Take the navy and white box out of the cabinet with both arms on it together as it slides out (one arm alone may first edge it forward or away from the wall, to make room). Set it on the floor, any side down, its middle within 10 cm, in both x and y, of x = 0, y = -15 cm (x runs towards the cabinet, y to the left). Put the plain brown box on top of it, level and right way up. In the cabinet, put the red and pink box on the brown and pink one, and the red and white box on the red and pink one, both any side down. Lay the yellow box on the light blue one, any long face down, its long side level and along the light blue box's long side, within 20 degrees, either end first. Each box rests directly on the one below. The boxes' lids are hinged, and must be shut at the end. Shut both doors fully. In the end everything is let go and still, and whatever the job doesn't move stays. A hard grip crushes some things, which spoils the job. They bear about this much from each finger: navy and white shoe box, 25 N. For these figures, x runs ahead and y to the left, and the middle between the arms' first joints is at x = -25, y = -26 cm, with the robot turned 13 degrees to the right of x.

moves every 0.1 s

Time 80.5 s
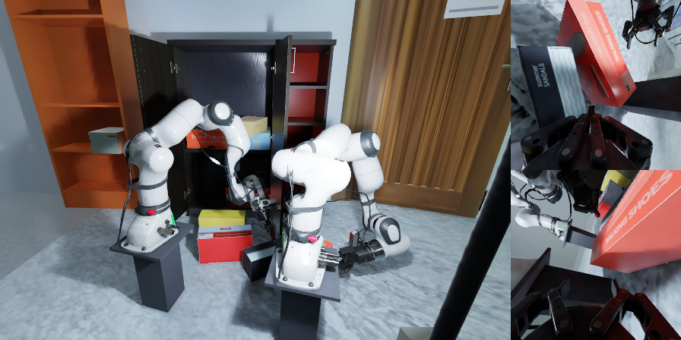C519 R580683462403524490520593532082e599559486 L527685501538578450511442419001e452531521

R516538525489508509500 L533525521505500500500
R511535522491507508500 L531528518505500500500
R506531519493506506500 L528530513504500501500
R501527517495505505500e509538481 L525530509504500501500
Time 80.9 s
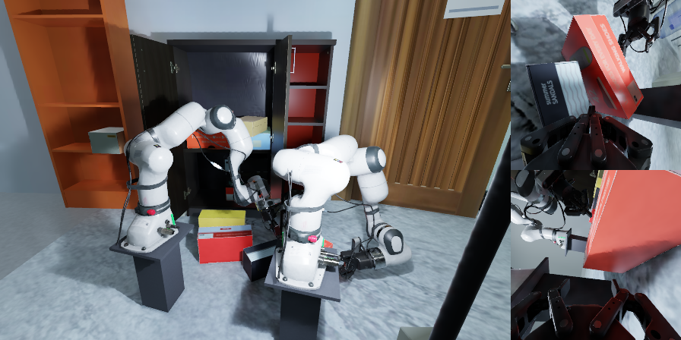C519 R583691466402517493515597519082e603572480 L534688506540578452509445417001e454536521

R498522518497505504500e508530482 L522529507503500502500
R498518518498505504500 L519527506503500502500
R500514514499504504500 L516526506503500502500
R501512510499503503500 L515524506503500502500
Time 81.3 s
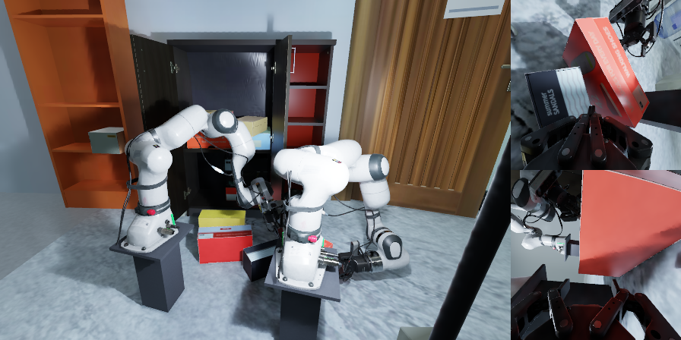C519 R583695469401515497514598514082e605577476 L538691507540579453508446416001e456539520

R500512509499502503500 L514523505503500502500
R499512509499502503500e505519486 L513523505503499502500
R498511509499502504500e505517485 L512522505503499502500
R498509508500501503500 L509521504502499502500
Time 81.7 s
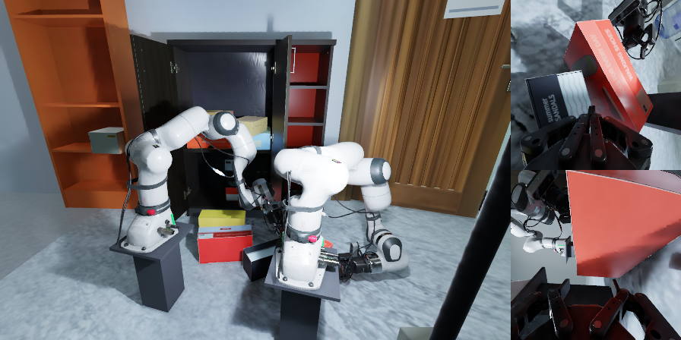C519 R582697471401513498513599511082e606579474 L541692508541579454508447416001e457541520

R500508505 L507519503502500503500
R500506503 L505518502502500503500
R500505503 L505517502502500503500
R499505504 L505517501
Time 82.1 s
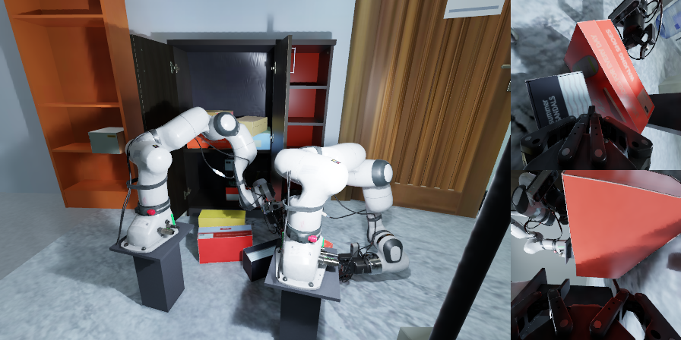C519 R583698471401513499512599511082e607580473 L541693508540579454508447415001e458542519

R498504503 L504517502
R498503502 L504515501
L503512501
L502507501
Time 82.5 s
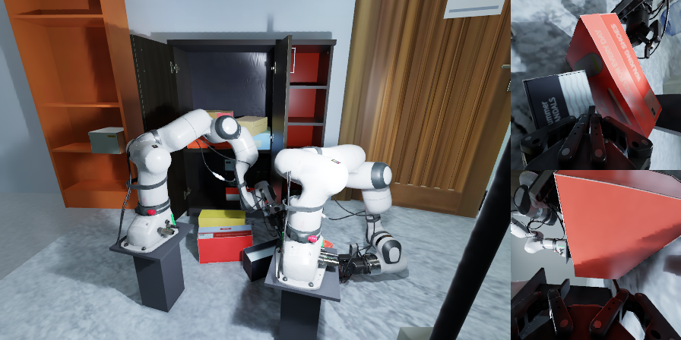C519 R582699472401511498511599512082e606582472 L542697508539581455509449415001e459545518

L501502501
R502498500
R501498500
L498499500
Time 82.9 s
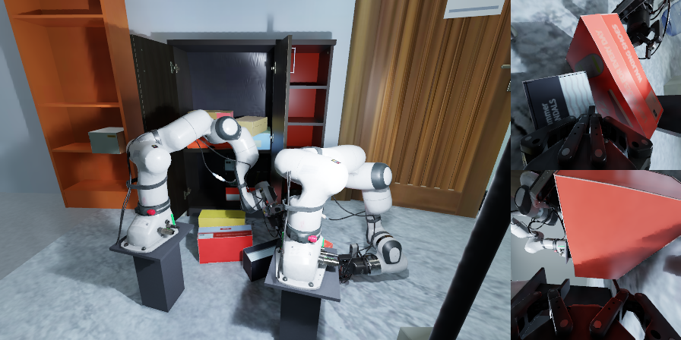C519 R582699472401511498511599512082e606583472 L543697508539581456509449414001e460546518

L498499500
L498499500
L498499500
L498499500
L498499500
L498499500
R504497500501500500460 L498492502502504499540
R507496500501500500460 L498485504504507497540
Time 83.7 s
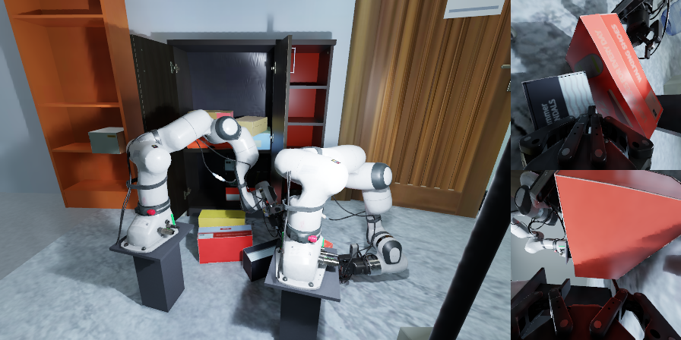C519 R582699472401511499511599512072e606583472 L543696508539581456508449414010e460546518

R507496500502499501460 L500482504507511496540
R506496499502499501460 L499483502509514496540
R504496498503498501460e506497493 L499483498509516496540
R501497497503497501462e506496493 L500483495510516496540
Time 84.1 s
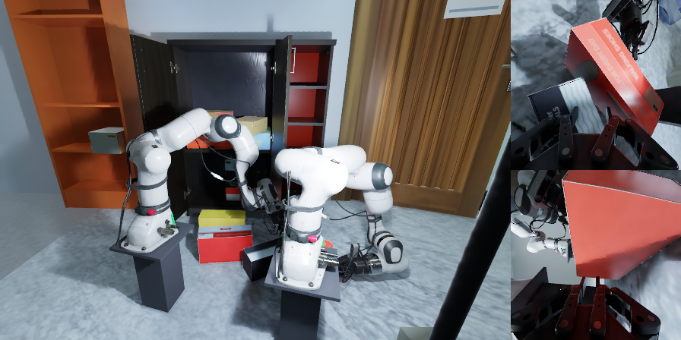C519 R583698472401510498510599513015e607583471 L544694510537582457496456410065e460544517

R499497498503497501477 L501483493510516496530
R498498500503498500493 L502484492510517496517
R498498500503498500500 L501486492510517496500
R498498500503498500500 L501488494510516496500
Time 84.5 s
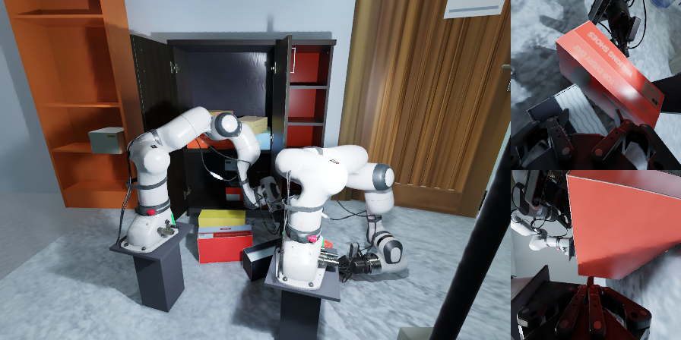C519 R582697471400509497508599515000e608582470 L546691509535585460481465408088e461542515

R497498500504497500500 L500492494510516496500
R496497500504497500500e506492495 L499494494509516496500
R496497500503497500500e506491495 L499498494509516496500
R497497501503498499500 L499500495509515495500
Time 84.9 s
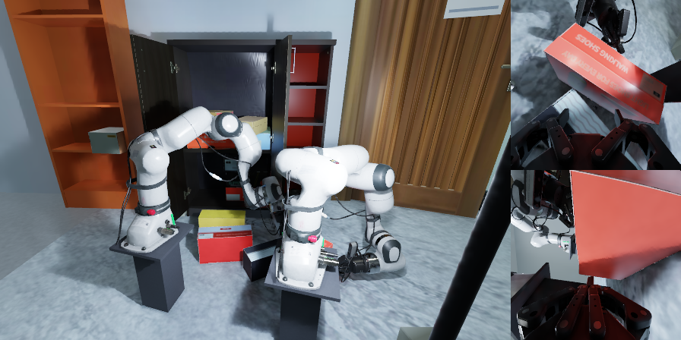C519 R581697471400507494506598518000e608582470 L548691508533587463467474409088e462541513

R498497501503499499500 L499503495508514495500
R498497500 L500505494508514495500
R497496499502499499500 L501506493507514495500
R496496499503498499500 L502506493506513495500
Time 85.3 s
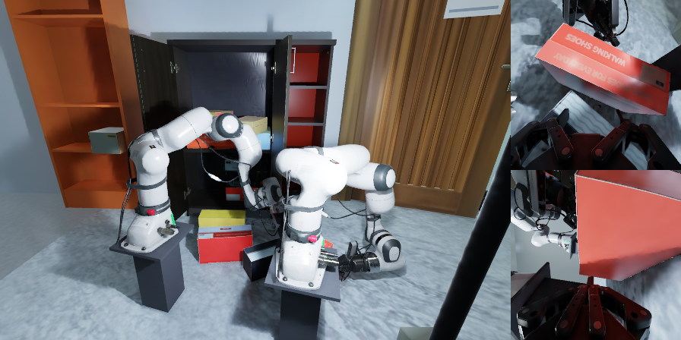C519 R582696472400507494506598519000e608582469 L547693508532588466455482412088e463542512

R496496499503498500500 L504505492505513495500
R496496500503498499500e505490496 L506504493505512494500
R496496500503498499500e506490496 L507503494505512494500
R497496501503498499500 L508502494504511494500
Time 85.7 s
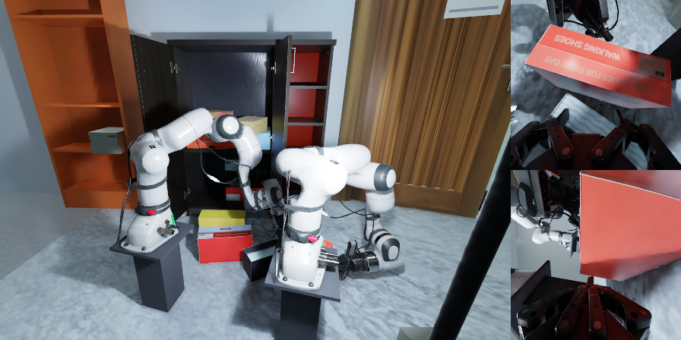C519 R581695472401507492505598522000e609581469 L547695507532589467445489417088e463543512

R497496501503499499500 L508501495504511494500
R498496500 L509501496503511493500
R497496500503499499500 L509501496503511493500
R496496500503498500500 L509501496503511493500
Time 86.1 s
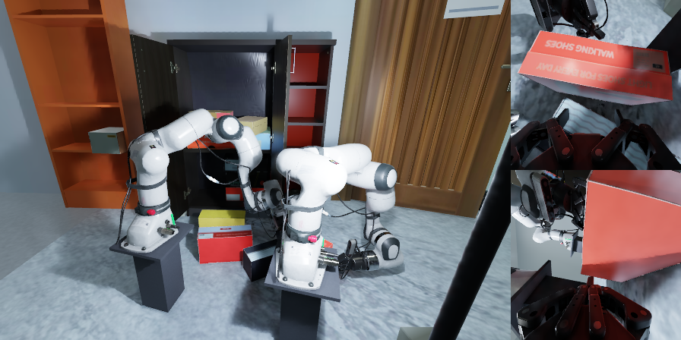C519 R581695473401507491505597523000e609580469 L548695507532589468436495423088e463544513

R495497500503498500500 L510501497502510493500
R495497500503498500500 L510501497502510493500
R494496499503498499500e505490497 L511503497502509493500
R493496499503498499500e505489497 L511504497502509493500
